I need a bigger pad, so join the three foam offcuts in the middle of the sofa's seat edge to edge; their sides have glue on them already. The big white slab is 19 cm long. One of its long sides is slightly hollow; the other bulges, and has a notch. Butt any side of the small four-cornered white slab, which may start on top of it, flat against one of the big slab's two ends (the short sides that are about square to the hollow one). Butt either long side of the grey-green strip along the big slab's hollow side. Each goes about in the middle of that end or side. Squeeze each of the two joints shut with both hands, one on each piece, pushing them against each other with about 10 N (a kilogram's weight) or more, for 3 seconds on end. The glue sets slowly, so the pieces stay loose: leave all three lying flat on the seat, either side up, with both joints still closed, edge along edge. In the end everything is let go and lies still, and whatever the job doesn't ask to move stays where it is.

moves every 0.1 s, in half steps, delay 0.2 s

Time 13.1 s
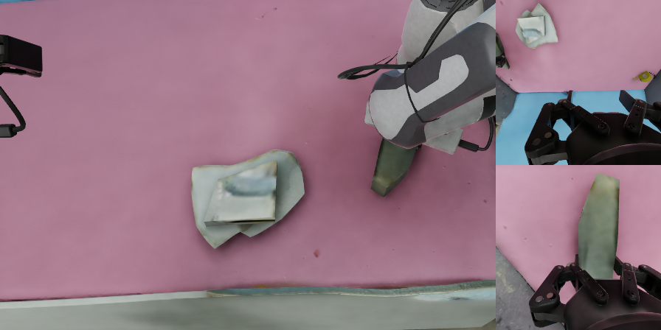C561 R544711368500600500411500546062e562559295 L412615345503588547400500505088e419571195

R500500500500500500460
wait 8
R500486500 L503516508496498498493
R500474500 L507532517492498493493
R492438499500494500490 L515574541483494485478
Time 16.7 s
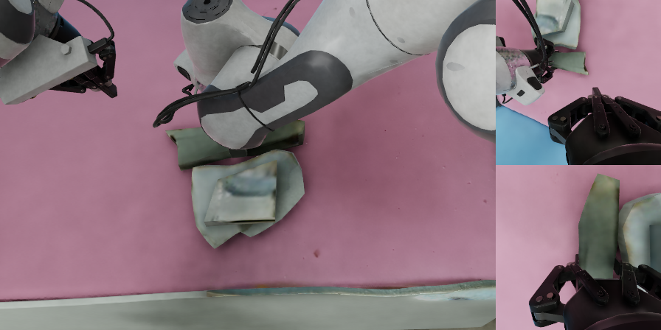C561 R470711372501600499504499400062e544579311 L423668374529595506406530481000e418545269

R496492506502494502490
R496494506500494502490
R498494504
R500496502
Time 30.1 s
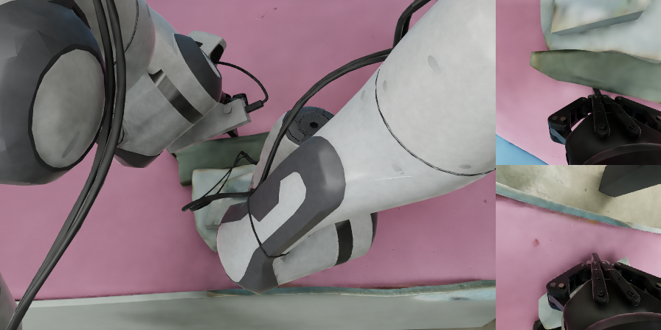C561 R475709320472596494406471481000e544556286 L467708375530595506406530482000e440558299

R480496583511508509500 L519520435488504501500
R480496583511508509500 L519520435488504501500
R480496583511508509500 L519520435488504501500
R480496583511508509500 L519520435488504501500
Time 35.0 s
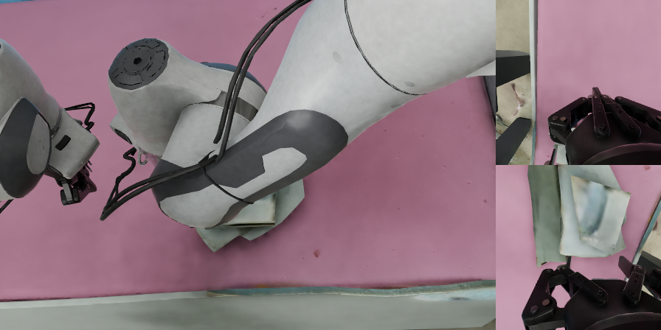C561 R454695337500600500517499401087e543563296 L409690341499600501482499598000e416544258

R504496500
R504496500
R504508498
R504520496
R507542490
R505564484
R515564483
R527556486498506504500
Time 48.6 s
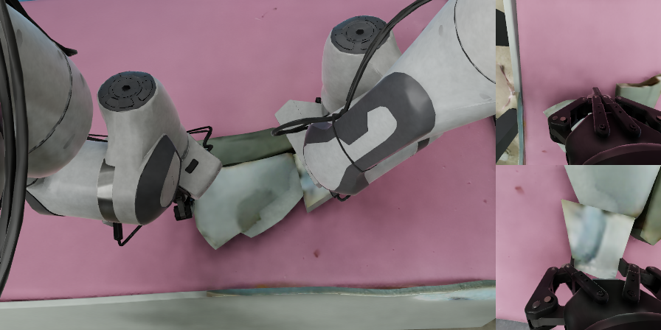C561 R516711356500600501461499592077e550558291 L447709341500600501483499599000e432549283

L488506495
L482506495
R502500498498500500514 L473484492
R502500498498500500511 L465460489
R502500498498500500511 L467420490496500502514
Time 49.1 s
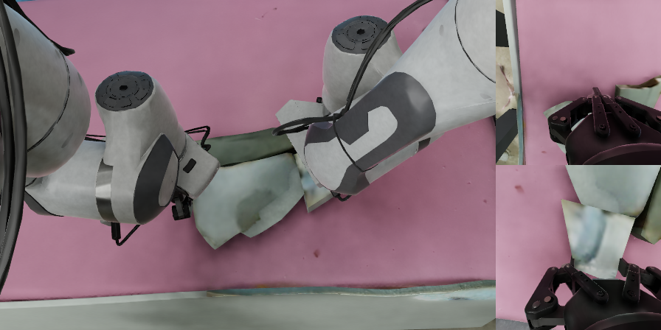C561 R516711356501600501461499592077e550558291 L446709341500600501483499599000e432548282

R502500498498500500506 L473388488496498500512
R508494501 L485358487498498500540
R512486503 L491344485500496498540
R524460508 L495366484500496498540
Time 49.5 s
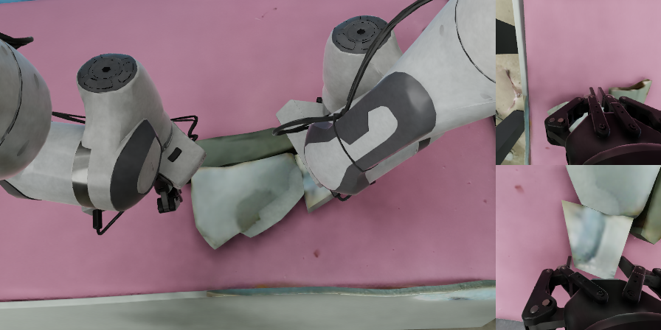C561 R516711356501600501461500592087e550557291 L442698342499600499486501599014e425545270

R533434510 L495394482500496500540
R533400512 L495438482500496500540
R529376508 L497474484498496502540
R518356501 L497496486496496502538
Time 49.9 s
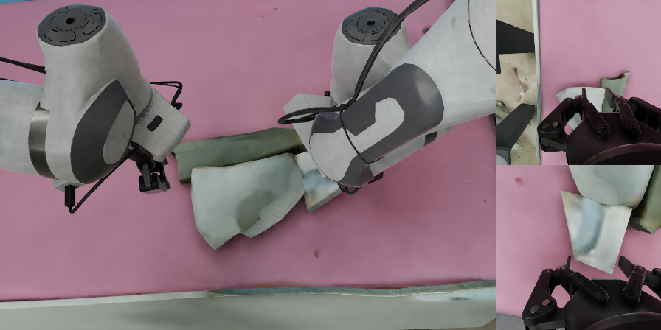C561 R521707359501600500462500593087e552555287 L441680342501600501486499599050e418544251

R508344495 L497504488496496504529
R501366490 L497506490496496504519
R497390488 L497504492496496504510
R497432488 L498502494
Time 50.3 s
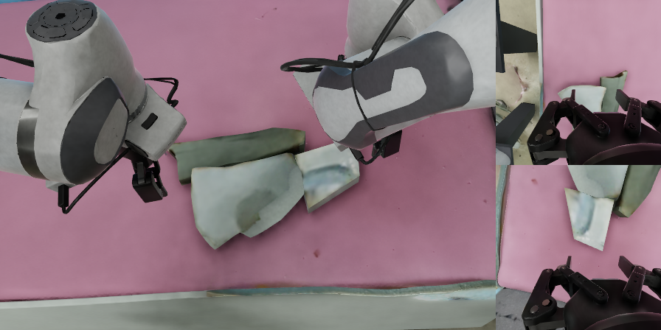C561 R524691360501600500462500593087e555550277 L441679341501600501485499599082e417544247

R497466490
R497486492
R495496492
R495496492 L504500502
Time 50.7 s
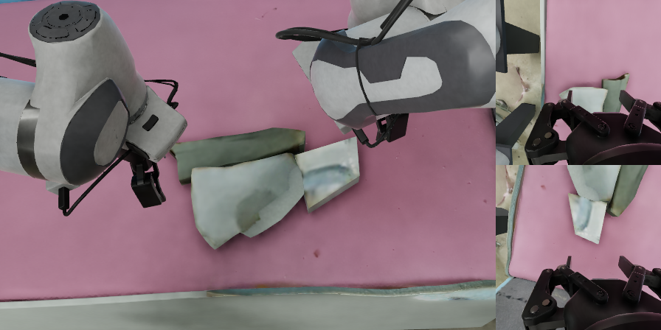C561 R524680360501600501462499592087e556546268 L441679340500600500484500599088e417544247

R495496492 L504500504
R496494494 L504500504
R498494498 L504500504
R500494500 L504500502
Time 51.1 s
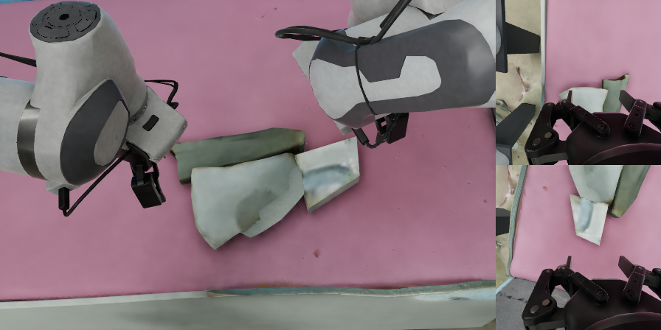C561 R523680359501600500461500592087e556546268 L441680339499600500484500599088e417544247

R500494500
R500494502
R500494502
R500496502
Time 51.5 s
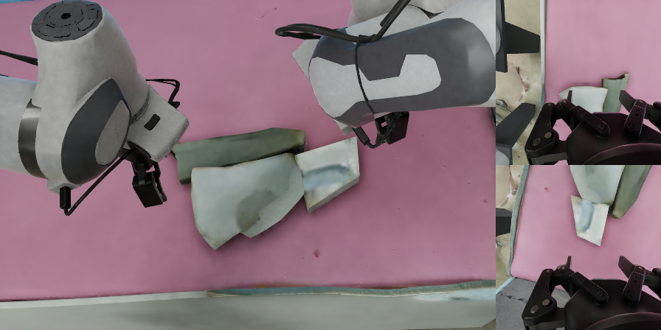C561 R523680359501600500461500592087e556546267 L441679340499600500484500599088e417544247

R500498500
R498500500
R498502500
hold
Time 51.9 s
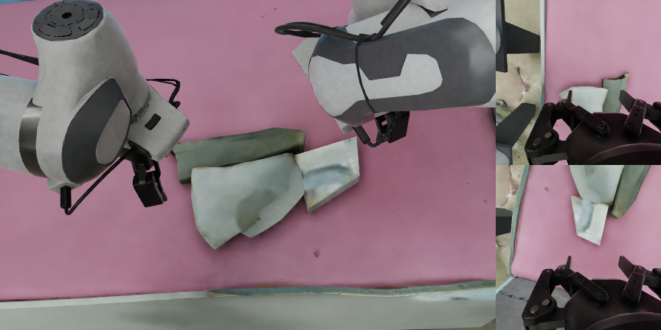C561 R523679359501600500461500592087e556546267 L441679340499600500484500599088e417544248

hold
hold
hold
hold
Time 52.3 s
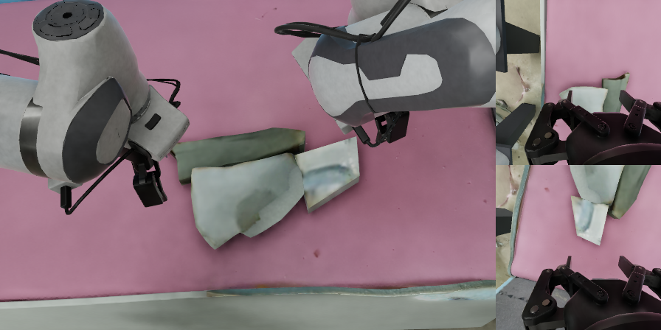C561 R523679359501600500461500592087e556546267 L441680340499600500484500599088e417544248

hold
hold
hold
hold
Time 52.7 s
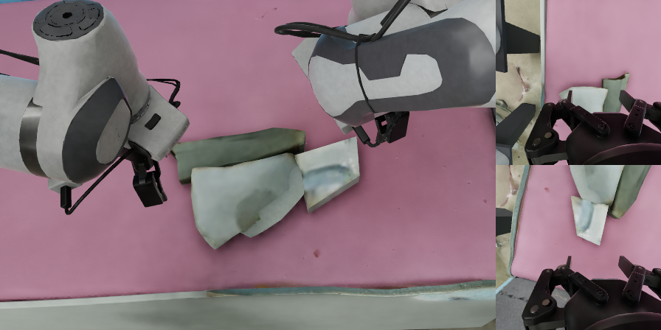C561 R523679359501600500461500592087e556546267 L441680340499600500484500599088e417544248

hold
hold
hold
hold
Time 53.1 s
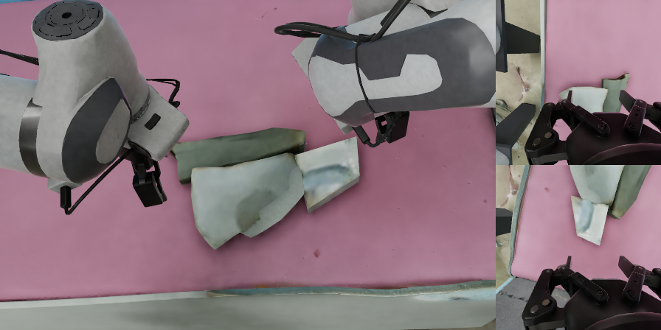C561 R523679359501600500461500592087e556546267 L441680340499600500484500599088e417544248

done
